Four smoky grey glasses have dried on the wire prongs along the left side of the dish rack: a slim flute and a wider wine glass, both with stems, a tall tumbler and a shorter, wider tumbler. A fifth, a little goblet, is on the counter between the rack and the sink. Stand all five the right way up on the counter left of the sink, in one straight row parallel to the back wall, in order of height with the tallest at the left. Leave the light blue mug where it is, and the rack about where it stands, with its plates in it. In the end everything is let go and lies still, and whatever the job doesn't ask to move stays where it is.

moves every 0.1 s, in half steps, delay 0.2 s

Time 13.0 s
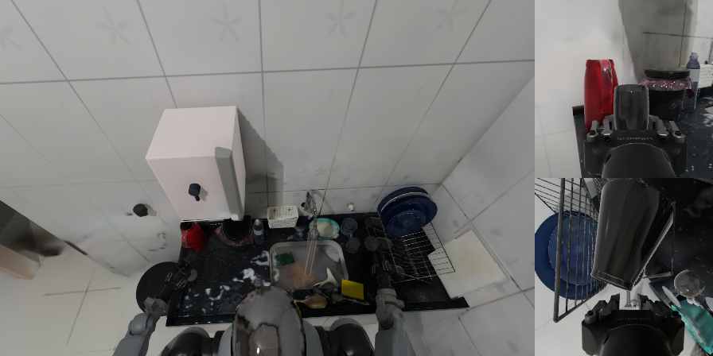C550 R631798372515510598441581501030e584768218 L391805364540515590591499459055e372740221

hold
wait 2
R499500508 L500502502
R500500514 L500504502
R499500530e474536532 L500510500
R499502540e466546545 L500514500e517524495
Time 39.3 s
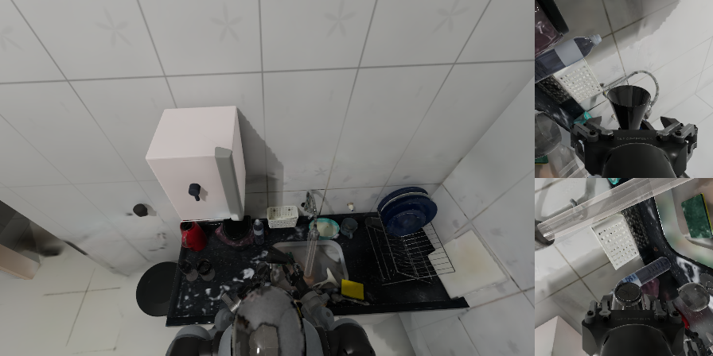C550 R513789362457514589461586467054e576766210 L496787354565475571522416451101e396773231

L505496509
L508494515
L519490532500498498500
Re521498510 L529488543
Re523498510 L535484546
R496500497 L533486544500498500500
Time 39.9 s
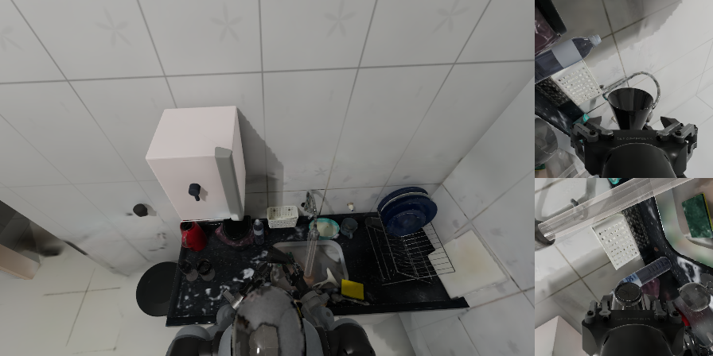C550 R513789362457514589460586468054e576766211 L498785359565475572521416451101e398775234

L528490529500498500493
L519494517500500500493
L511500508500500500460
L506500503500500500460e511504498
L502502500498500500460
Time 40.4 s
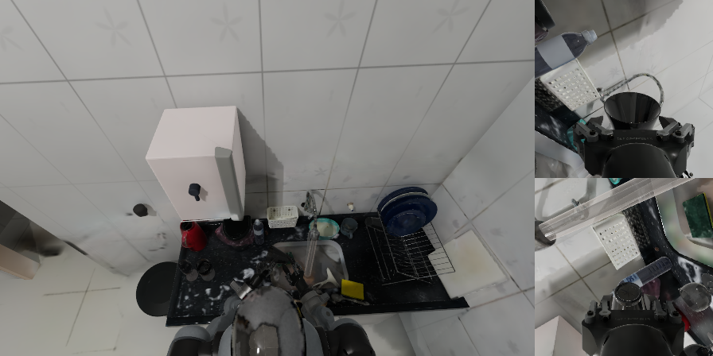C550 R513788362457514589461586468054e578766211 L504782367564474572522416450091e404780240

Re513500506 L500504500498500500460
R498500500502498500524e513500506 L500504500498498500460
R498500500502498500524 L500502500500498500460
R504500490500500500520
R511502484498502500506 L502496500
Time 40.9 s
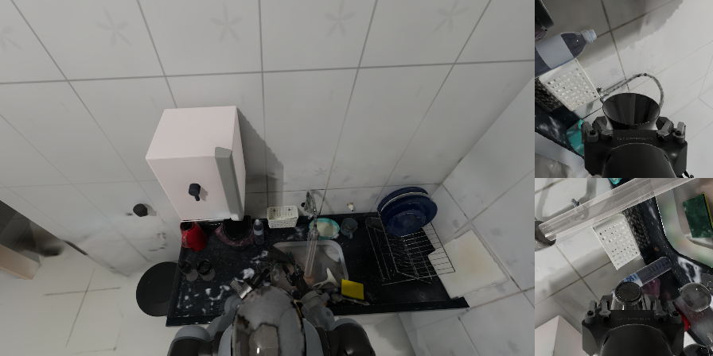C550 R513788362456513589461586468064e580765212 L505783368564474572522416451080e405781240

R526500466 L502494500
R538498454496500497500 L500496500
R561502460487504494500 L487496496505502505490
R582498473483506493500 L473496493510502512490
R603496505476510488500 L438500486520502526490
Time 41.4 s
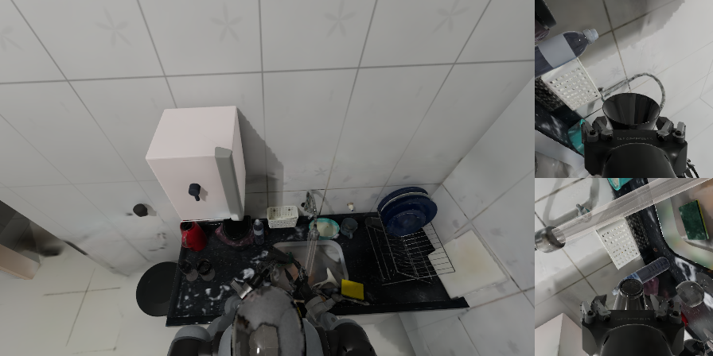C550 R518787355457515589461586466077e584758207 L505783367564474572522416450080e404780240

R617502530468512485500 L415500474529502535490
R619492554470512483496 L395510472531500548490
R616494570471512481500e544548574 L392514466531498556490
R607492589473510481495e550568612 L401528473524494561490e425416463
R601492600475510482500 L416542480516492563490e443420462
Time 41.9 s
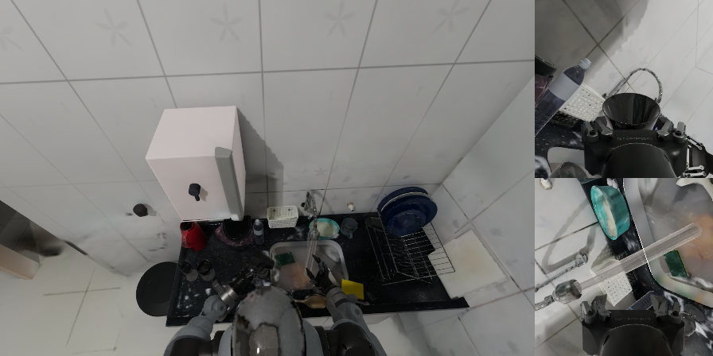C550 R545789360469544584465577447075e595753211 L485784362573481566545440434080e387768238

R597496611477510482500 L436556495506490564490
R590500614477510482500e558532674 L451568512500488563490
R588506616477510480500e542520675 L470572521497490556490
R584504619477510480500 L479580527495492552490
R590504614475510478500 L490568525496496538490
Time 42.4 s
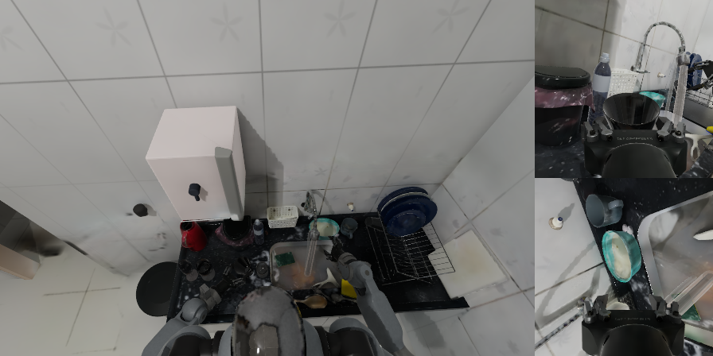C550 R568791384484568571472566430071e609764247 L467801360568519571574482435080e373752233

R599502610476510476500e521464654 L495556519496498524490
R610500593476512474500e510460633 L494540511498498512490e518524503
R615498578476514474500 L495526505e515518494
R630492550476514472500 L495512503
R637486529476514472500 L495504503
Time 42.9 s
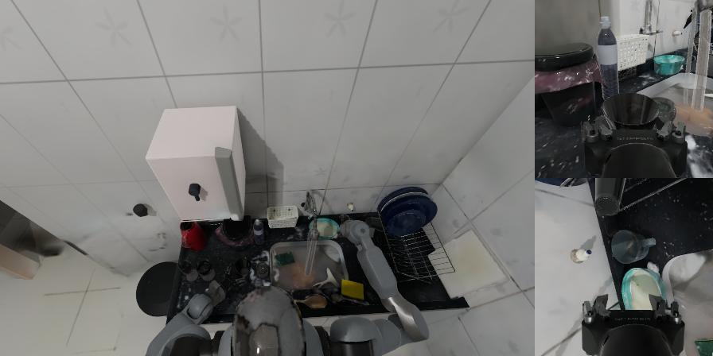C550 R591792409506584554479554419071e616757285 L465816364559538572577499437080e374756237

R639488505478514472500 L497498504
R633490492480512474500e526442525
R610502486485510481500e525450510
R591510489490510484500
R558518495493506491500
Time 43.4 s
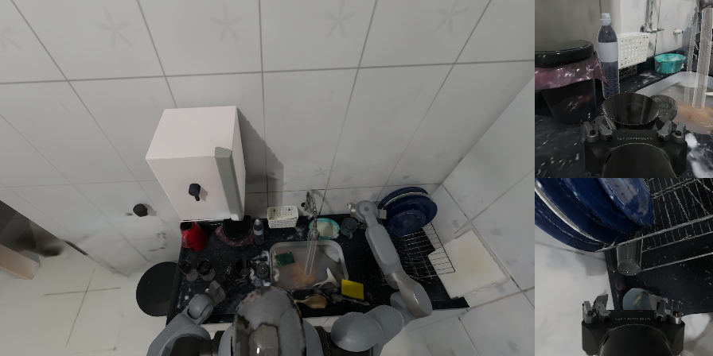C550 R622790413531588536483543411071e619745299 L464817364558538572578499437080e375756237

R532520501
R516510503e510482500
R509506497e510480500
R515496496
R511498498
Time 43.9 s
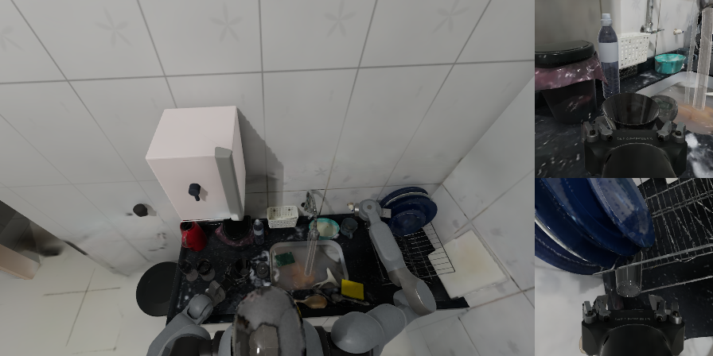C550 R631793412536588532483540410071e621742300 L464817365558538572578499437080e375756237

R508498499
R508498499
R508500499
R504500499
hold
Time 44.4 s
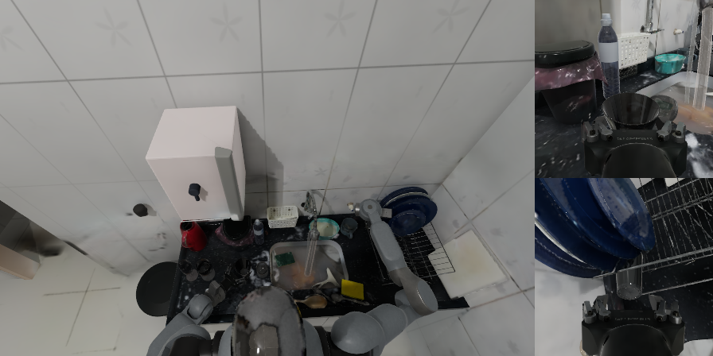C550 R632793412537587532482540410071e621740300 L464817365558538572578499437080e375756237

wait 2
R504508501 L500502500
R508516503 L500504500
R513532506 L500510498
R515544509e500496502 L502516498
R517550509e501496504 L502518498
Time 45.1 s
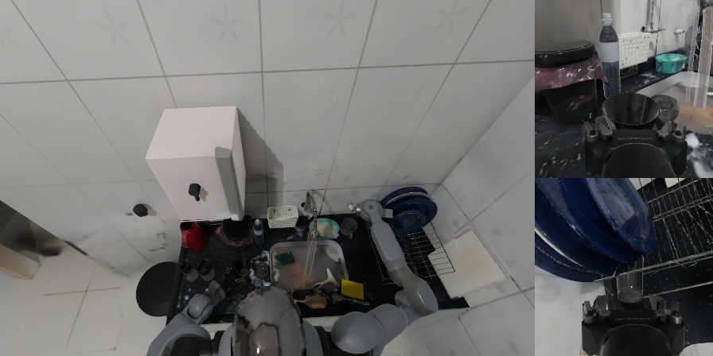C550 R634794413537587532482541411071e621741300 L464817365558538572578500437080e375757237

R525544510498500500500 L502516498
R515530509 L505512497
R505522505 L505510497
R501512504500498500489 L505506497
R500508500500498500489 L503504496
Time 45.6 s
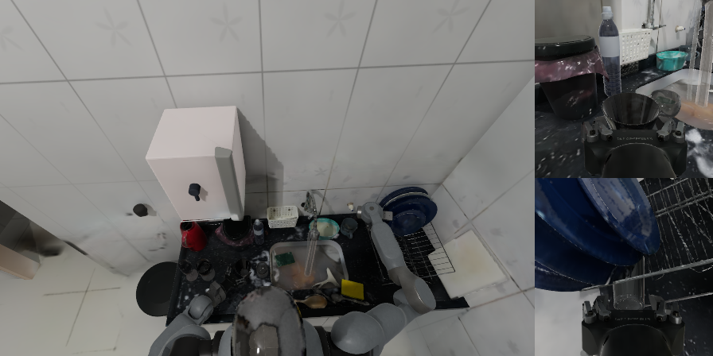C550 R638804415537587532482540410071e621741301 L464820365558538572578500438080e376758237

R498506500500500500460e506488501 L503502496500500498518
R498504500500500500460e508484501 L503504496500500498518
R496496501498500500460 L500502490500500500516
R492492501500500502460 L493502483498500502506
R479480503499500504460 L483490471
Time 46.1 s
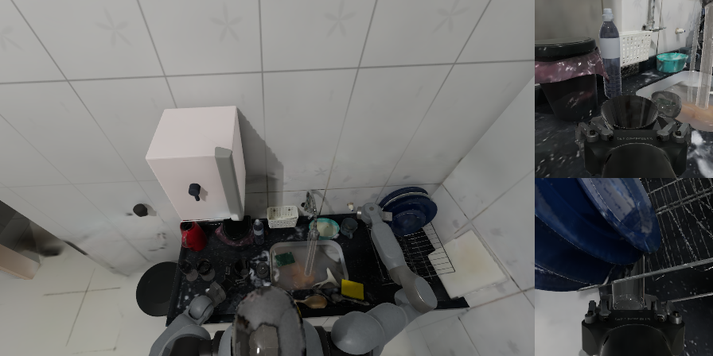C550 R638805415536588532482540410057e621740301 L464820365558537573578500438094e376757237

R471472503501500506490 L474482463
R460460508501500506490 L471478453498500498500
R454454507501500506490 L472474449
R447448512503500507490e506472515 L486468447497500491500
R443446511503500507490e505468517 L501464445496500485500
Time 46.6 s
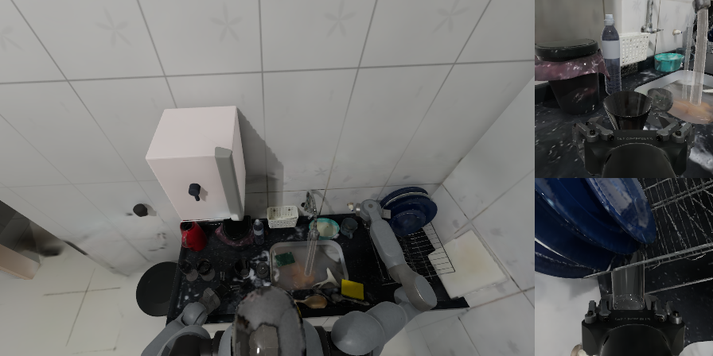C550 R632800414533590529480537409057e621738303 L458816357558537572578499438097e372748231

R435448503503500509490 L519460448493500479500e505468460
R423454499504498513490 L530458452492498476500e511478459
R400466490510496524490 L536450465490498472500
R386476481513496535490 L541448474489502470500
R383488462518498539490 L541448497487502469500
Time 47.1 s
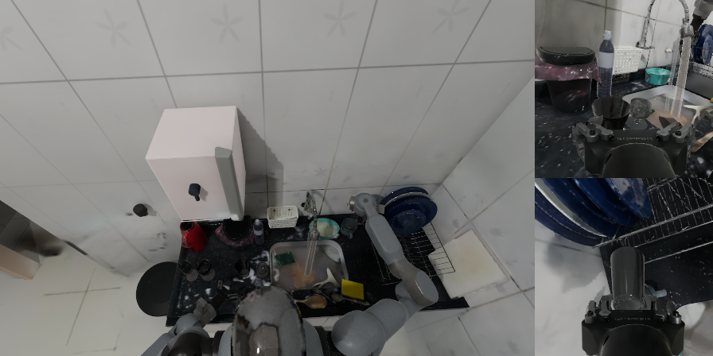C550 R614789415523592532475537410057e622735303 L461806345563531572578483439097e370738224

R378494451523500542490 L543450511485504469500
R384500428526500539490 L544452528485506471500
R392500417531500534490e488588366 L543458535482508473500
R406502397535500524490e464604338 L544460542480510474500
R412504382535502520490 L541466543480510476500
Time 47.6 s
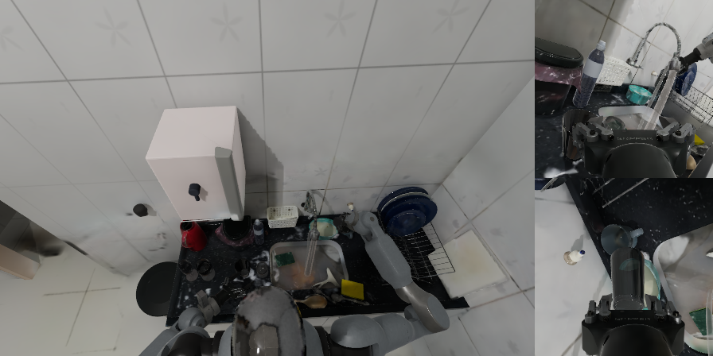C550 R584786404490586551461544419057e624743283 L471794347572522566567453442097e370742227

R427504368537498506490 L543466544478510476500e518558550
R437504364541496497490e381554263 L544466542474510475500
R446508359541494486490e356512253 L541468535475510478500
R452506364542492481490 L536474530477510482500
R454508377539486470490 L525486520482506487500
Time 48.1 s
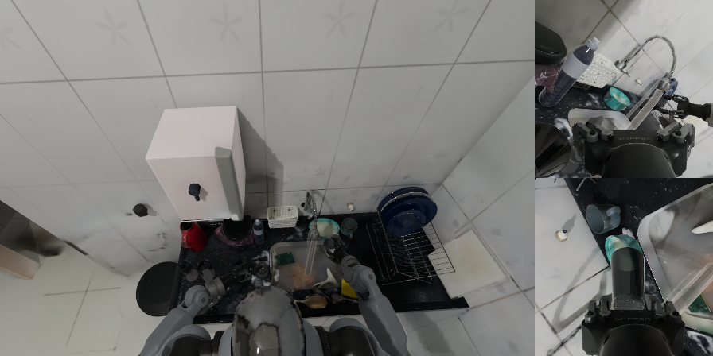C550 R568786375486560579461569440057e607759234 L483784357582517554547427450097e373755240

R454516389538484464490 L514492514489502492500
R448518412537480462490 L508502503494502497500e479482529
R447522426535478461490 Le469472527
R447518451535476459490e481478481 L498506500
R447518465534476457490e490506498 L500504498
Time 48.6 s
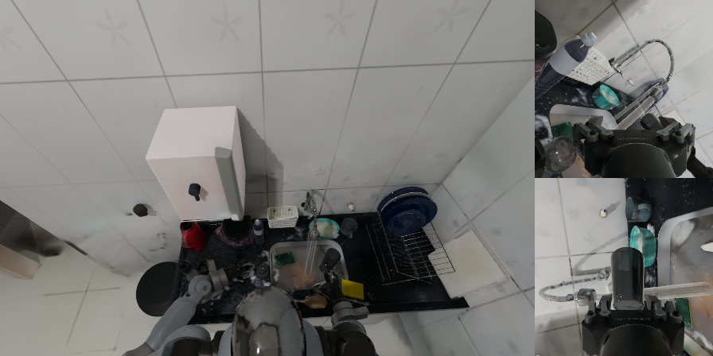C550 R559786350488528595500596472057e586739195 L488780361586515549539419457097e373759249

R444512483534474457490
R440508496535472457490 Le486486512
R436504508536470455490 Le484482513
R433504515534468455490
R429498523534466457490
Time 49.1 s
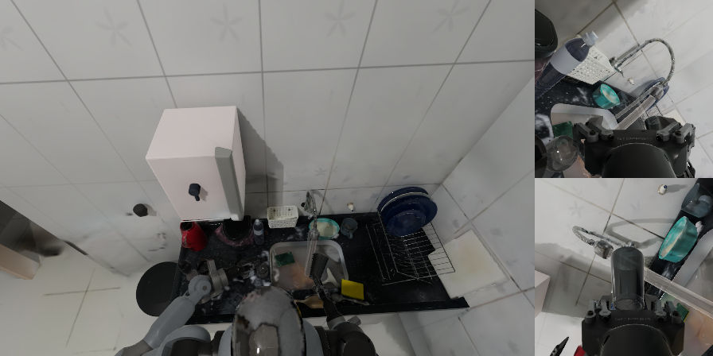C550 R545789343471506596545589508057e587740196 L488780361586515548539418457097e371756251

R427498526534464457490
R424496532532462455490
R421494536530462454490e536554575
R418492539530460456490e535554585 Le488486510
R416492541529460458490 Le488486512
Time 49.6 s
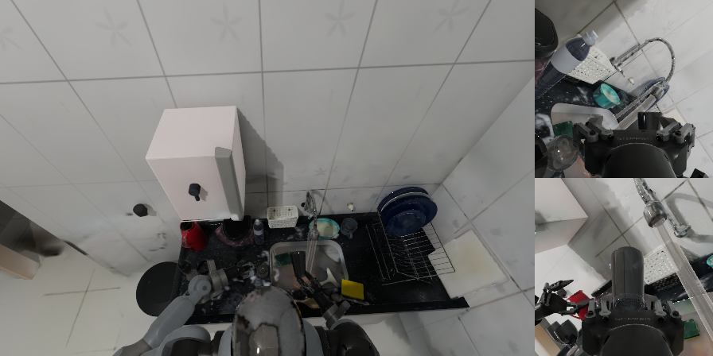C550 R527791349442501582569553548057e597752211 L488780361586516548539418457097e370755251

R424492540527462462490
R431490535522466467490
R450490522516476478490
R464488512510484487490
R475494502503490496490
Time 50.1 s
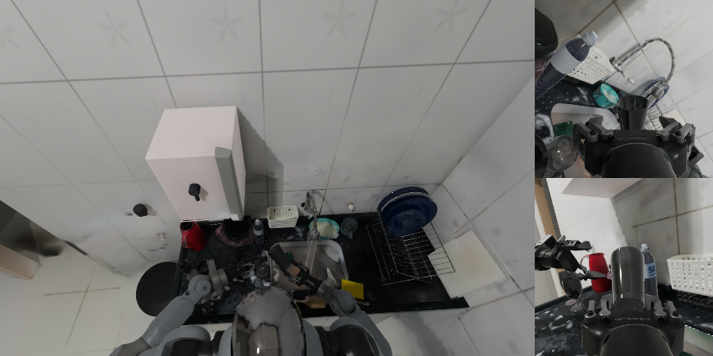C550 R510793358422511561562514577057e605762231 L488780361586516548539419457097e369753253

R486490498
R491494494
R491494494
R491492494
R491492494
R492492497
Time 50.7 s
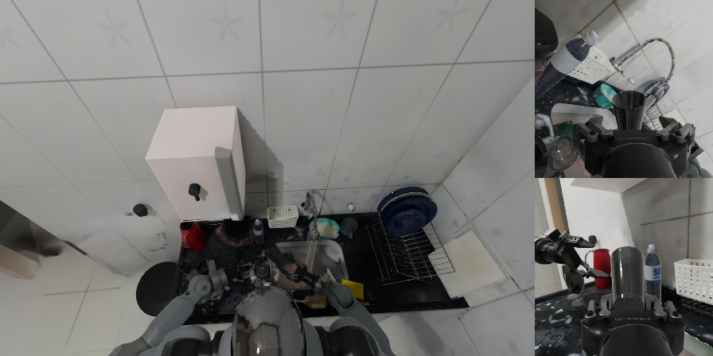C550 R507792360420514558559510580057e606764237 L488780361586516548539418457097e368753253

R494494499
R496496499
hold
hold
hold
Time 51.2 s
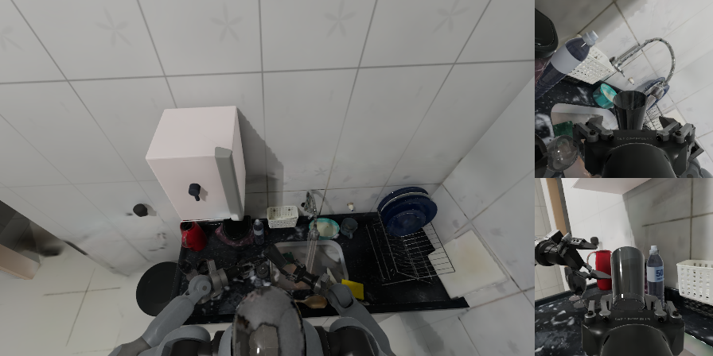C550 R506792359419513557558510581057e606764237 L488780361586516548539418457097e369754253

L507502505
L515502509500498498500
L532506515
L543510523498498498500
L546508526
L544510526
L533506520500498500489
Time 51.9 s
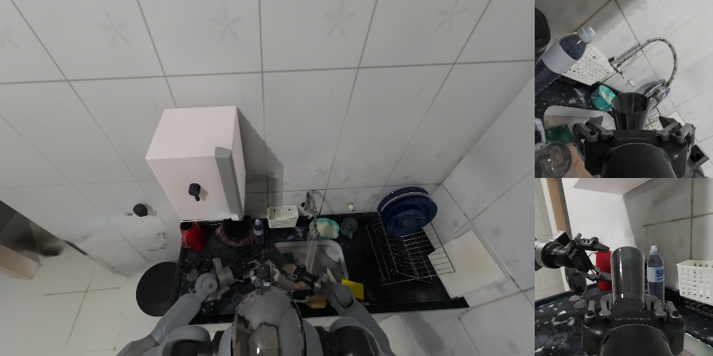C550 R506792359419513557558510581057e606764237 L495781365586514549538418458097e374761256

L520506513500498500489
L509504506500500500460
L504502503500500500460e494494513
L502502500500500500460e490492511
L502502500500500500460
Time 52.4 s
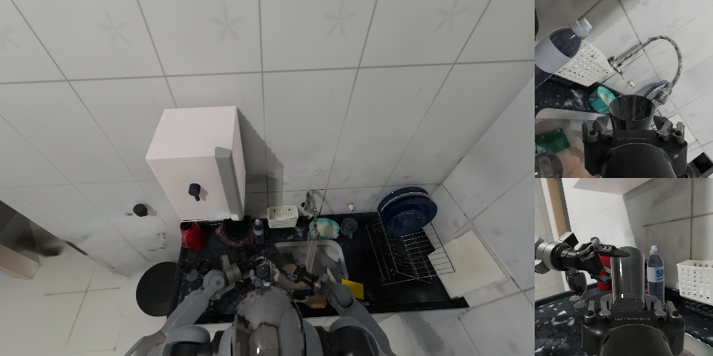C550 R506792359419513557558510581057e606764237 L501782369585514550538418458073e379767260

R500500500500500500524 L502502500500500500460
R500500498500500500524 L502502500500500500460
R509500493500500500520
R518502489500500498506 L500496500
R536502478 L500496500
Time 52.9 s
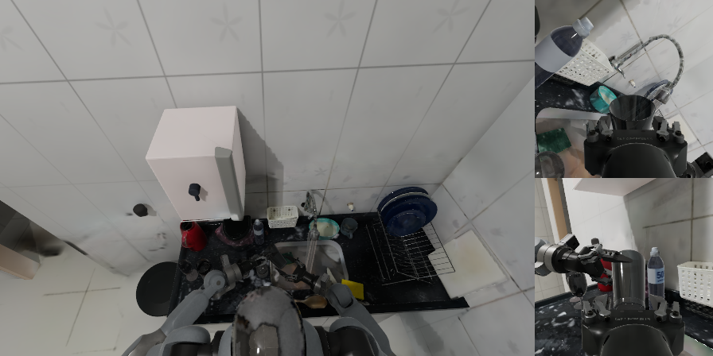C550 R506791359419512557558510581076e606763236 L501783369585515550539418458069e378766261

R550498468 L500496500
R568502457498502498513 L494498489501494504490e485486491
R577502450498502498513 L485498479505490509490e480478474
R575508454496500497518 L470502450507480517490
R567508461496500497511 L452502435512468524490
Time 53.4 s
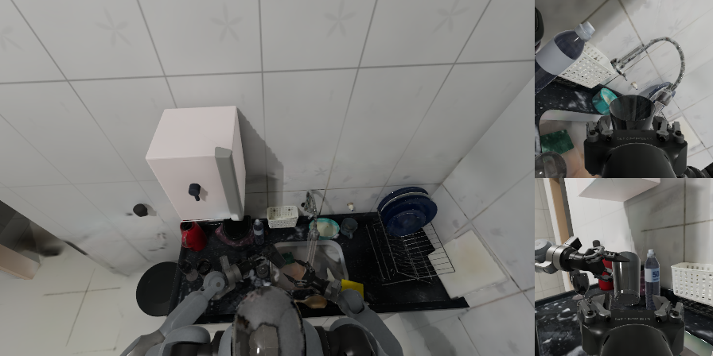C550 R517789352419511557558510581086e611754230 L500783368583516553542419459069e376763258

R549510474498502498507e501470472 L439504413513464529490
R533512483e495486479 L426504411513460531490
R517508493 L412516419511462530490
R508508499 L404524429509464530490e494430416
R504506501 L393540450505468531490e499438431
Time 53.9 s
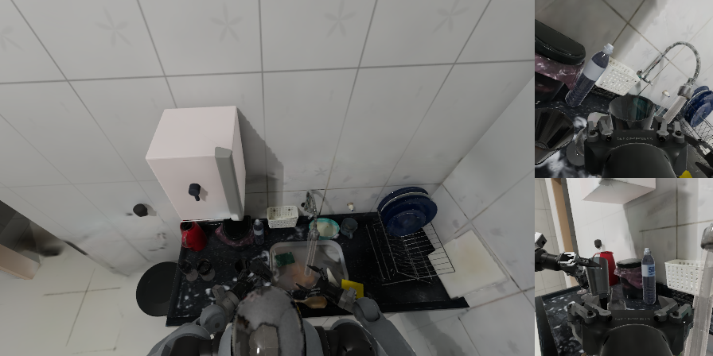C550 R529789344419512557558510581101e614744223 L482787352555526579573439469069e369748238

R504506501 L386544465503472529490
R504506501 L384548493503478533490
R504506501 L385556507500480536490
R502504500 L397544544502486539490e512514488
L414544565500490538490e518538499
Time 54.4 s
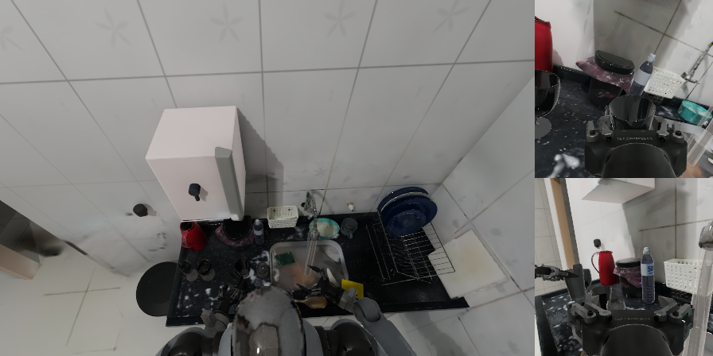C550 R530789344419512557558510581101e614743222 L453797343524533591593465488069e367735226

L435530585504494535490
L457532586503498533490
L477534565500500522490
L487536542502500512490
L495536517501500506490e522532502
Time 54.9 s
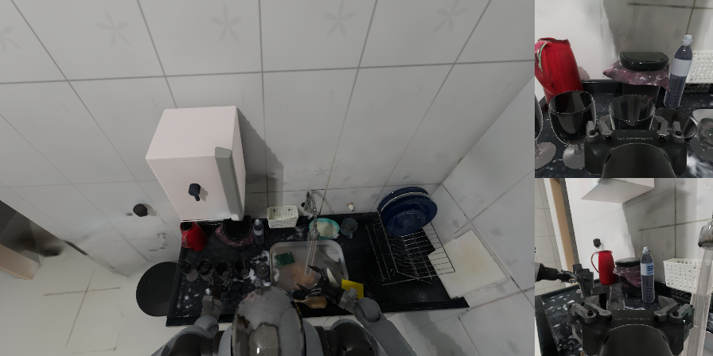C550 R530789344419512557559510581101e614743222 L437807360508537592600495494069e371745229

L495536505e519522493
L496526501
L496518501
L498510502
L500508502
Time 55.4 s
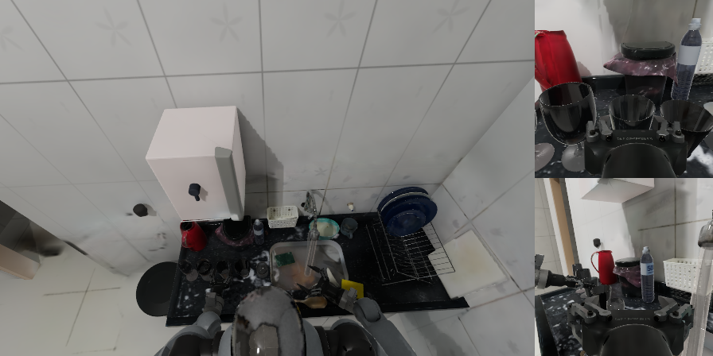C550 R530789344419512557559510580101e614743222 L436814364506537593600499494069e375752230

L498504502
hold
hold
hold
L498502500500500502514
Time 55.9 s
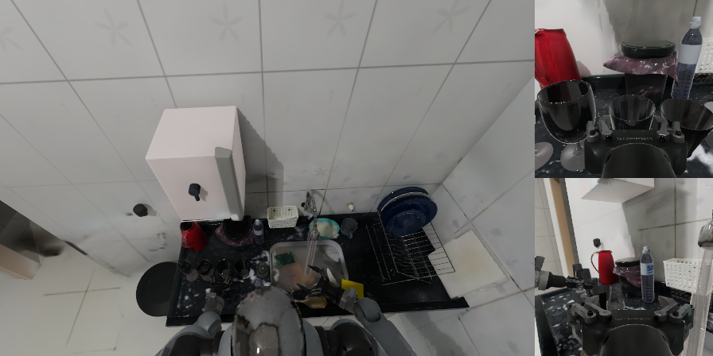C550 R530789344419512557559510580101e614743222 L436815364506537593600499494069e375752230

L498502500500500502512
L498500489498500500510
L497496481
L496484461
L497474447
